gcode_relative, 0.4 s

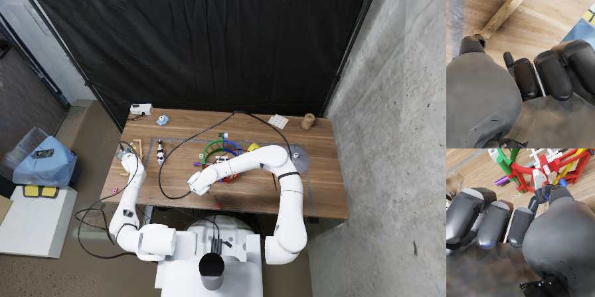R 388 88 186, 83 -36 -43, -2 -78 62, 11, tips -67 -153 227, -66 -171 227, -31 -138 134, -12 -143 127, 7 -146 125. L 558 561 65, 0 -7 -100, 45 89 -6, 34, tips -54 149 220, -53 193 221, -18 147 127, 0 153 117, 17 159 112. Camera -125 -11 1378, 51 2 -86, 5 -100 1

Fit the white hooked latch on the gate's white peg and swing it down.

T1 G91 G1 X7.6 Y-12.5 Z5.5 A-2.2 B-1.2 C2.2 S0.0
T2 G91 G1 X0.0 Y0.0 Z0.0 A0.0 B0.0 C0.0 S36.7
